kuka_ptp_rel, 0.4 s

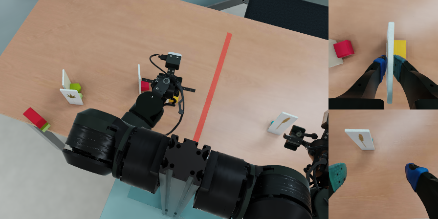R joints -24 36 25 119 43 -1 -61, 255 -292 221, 64 -2 -77, -3 -100 0, 74. L joints -12 -5 16 80 -5 22 57, 351 132 98, 53 9 -84, 11 -99 -4, 5. Camera -108 -5 970, 38 13 -92, 33 -95 0

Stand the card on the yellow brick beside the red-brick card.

R: GRIP(74.3)
L: PTP_REL {A1 -0.82, A2 -1.68, A3 3.28, A4 -2.36, A5 -3.43, A6 2.09, A7 -2.46}
L: GRIP(32.9)
